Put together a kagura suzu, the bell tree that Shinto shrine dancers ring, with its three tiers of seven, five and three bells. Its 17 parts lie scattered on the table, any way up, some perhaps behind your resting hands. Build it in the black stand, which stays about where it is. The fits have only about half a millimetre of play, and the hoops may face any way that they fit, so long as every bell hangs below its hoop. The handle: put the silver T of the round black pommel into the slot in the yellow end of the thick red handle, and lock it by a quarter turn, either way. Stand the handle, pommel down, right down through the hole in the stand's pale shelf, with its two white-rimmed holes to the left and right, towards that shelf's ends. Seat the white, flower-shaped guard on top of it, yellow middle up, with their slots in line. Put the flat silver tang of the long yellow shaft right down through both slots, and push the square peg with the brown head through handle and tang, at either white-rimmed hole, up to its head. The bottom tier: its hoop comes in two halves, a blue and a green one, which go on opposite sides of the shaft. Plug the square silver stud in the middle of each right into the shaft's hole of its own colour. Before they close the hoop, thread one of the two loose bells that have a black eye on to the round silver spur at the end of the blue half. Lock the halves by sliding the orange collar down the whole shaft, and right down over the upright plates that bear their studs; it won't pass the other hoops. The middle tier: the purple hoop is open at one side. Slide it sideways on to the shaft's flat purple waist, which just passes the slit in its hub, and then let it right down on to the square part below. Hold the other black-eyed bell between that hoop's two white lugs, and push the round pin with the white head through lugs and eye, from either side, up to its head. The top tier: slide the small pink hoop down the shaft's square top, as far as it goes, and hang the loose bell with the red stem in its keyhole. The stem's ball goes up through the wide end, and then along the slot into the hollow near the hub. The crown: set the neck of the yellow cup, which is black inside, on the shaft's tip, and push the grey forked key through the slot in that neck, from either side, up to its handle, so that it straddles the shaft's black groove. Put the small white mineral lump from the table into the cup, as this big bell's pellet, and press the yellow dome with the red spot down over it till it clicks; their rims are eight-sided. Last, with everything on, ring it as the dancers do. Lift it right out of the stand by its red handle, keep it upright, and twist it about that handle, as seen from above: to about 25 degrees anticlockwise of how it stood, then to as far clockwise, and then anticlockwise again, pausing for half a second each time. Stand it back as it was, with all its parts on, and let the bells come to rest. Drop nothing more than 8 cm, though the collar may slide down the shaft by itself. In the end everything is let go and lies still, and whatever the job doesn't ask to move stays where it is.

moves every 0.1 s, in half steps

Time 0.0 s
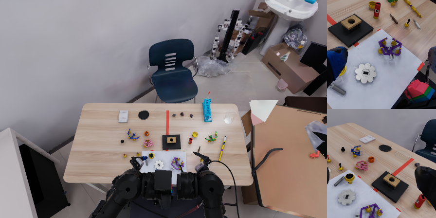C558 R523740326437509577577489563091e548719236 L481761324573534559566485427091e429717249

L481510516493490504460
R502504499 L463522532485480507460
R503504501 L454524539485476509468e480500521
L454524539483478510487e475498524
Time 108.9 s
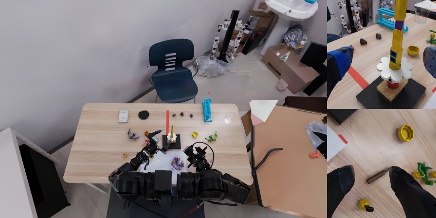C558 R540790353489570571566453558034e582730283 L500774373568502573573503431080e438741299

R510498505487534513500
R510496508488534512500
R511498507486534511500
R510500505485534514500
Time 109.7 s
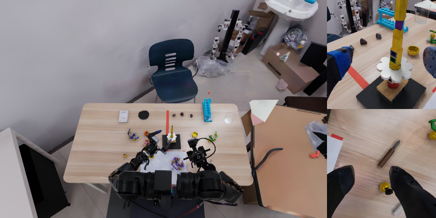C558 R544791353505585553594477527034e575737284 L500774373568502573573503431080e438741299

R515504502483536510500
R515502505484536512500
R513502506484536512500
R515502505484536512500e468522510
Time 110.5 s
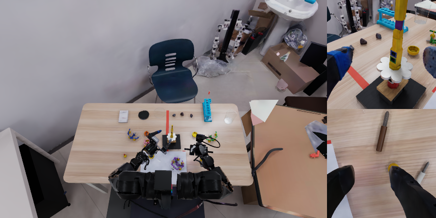C558 R549794353510596526598495483034e566742289 L500774373568502573573503431080e438741299

R510504505484536512500
R510506505484534512500e469512523
R509506507491522508500e470512513
R504508507496512505500
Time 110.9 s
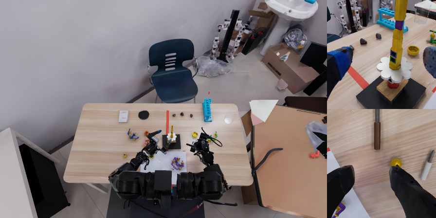C558 R550795354507598516594500465034e561744292 L500774373568502573573503431080e438741299

R502512503
R502514503
R502514503
R502514503e480508498
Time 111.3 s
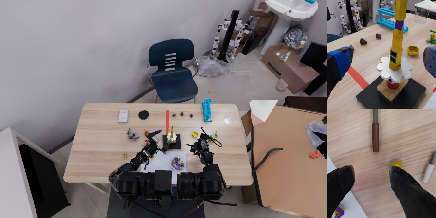C558 R551798354507599516593499464034e560745292 L500774373568502573573503431080e438741299

R502514503e477508497
R498514501
R503508501
R502504499
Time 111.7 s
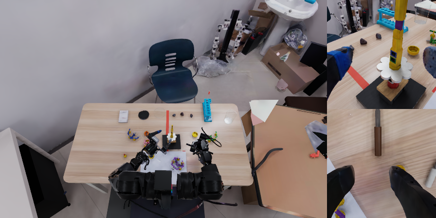C558 R550799355506599516593500464034e557746292 L500774373568502573573503431080e438741299

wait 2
R503500498
R505498497
R505496497499498498500
R503496498
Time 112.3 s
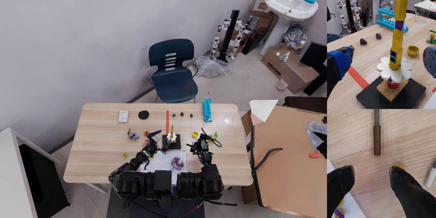C558 R550800355506599515593500464034e557746292 L500774373568502573573503431080e438741299

R502484496
R504470495e499502494
R507472496e497502495
R502482499
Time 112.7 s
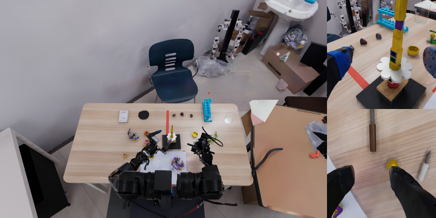C558 R552796354507599515593499464034e557746291 L500774373568502573573503431080e438741299

R496492498
R498496501
R498504501
R497512502
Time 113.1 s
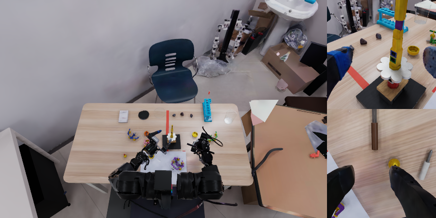C558 R551795354507599516594499465034e557746291 L500774373568502573573503431080e438741299

R497514502
R500516500
R501516502
R500516500
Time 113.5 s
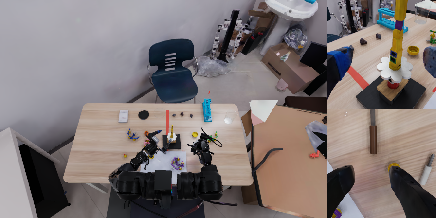C558 R552799354508598516594498465034e556746291 L500774373568502573573503431080e438741299

R498514501e484504500
R499510503e484504500
R498504501
hold
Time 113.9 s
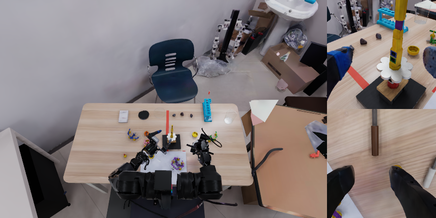C558 R551800354507599516594499465034e554747291 L500774373568502573573503431080e438741299

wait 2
R500502500
R498502501
R499502503
R499502503
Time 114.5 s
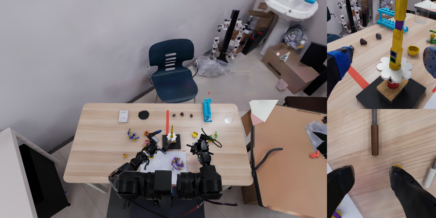C558 R551801354507599515593499464034e554747291 L500774373568502573573503431080e438741299

R502512503
R500520504
R500526504
R500526507
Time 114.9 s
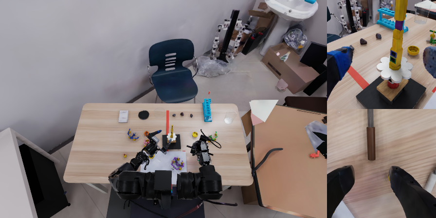C558 R552805354508599515594498465034e553747292 L500774373568502573573503431080e438741299

R501524509503500501500
R499514505
R499510503
R500512504
